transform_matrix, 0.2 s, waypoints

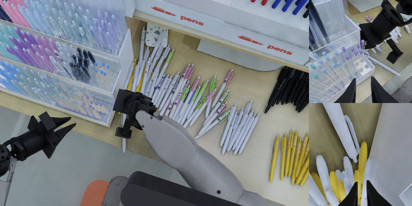R 399 229 38, 30 39 -87, -12 92 37, 12. L 256 328 181, 71 -49 -50, -57 -82 -1, 20. Camera 154 53 1193, 22 7 -97, 32 -95 0
right matrix: -0.945 -0.121 0.303 0.399 0.007 0.921 0.390 0.229 -0.326 0.371 -0.869 0.038; gripper: 0.012
left matrix: 0.408 -0.569 0.714 0.256 -0.291 -0.822 -0.489 0.328 0.865 -0.008 -0.501 0.181; gripper: 0.020

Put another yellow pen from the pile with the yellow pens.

right matrix: -0.947 -0.120 0.298 0.398 0.003 0.924 0.382 0.228 -0.321 0.362 -0.875 0.023
left matrix: 0.406 -0.567 0.717 0.257 -0.288 -0.824 -0.489 0.330 0.867 -0.008 -0.498 0.183; gripper: 0.021
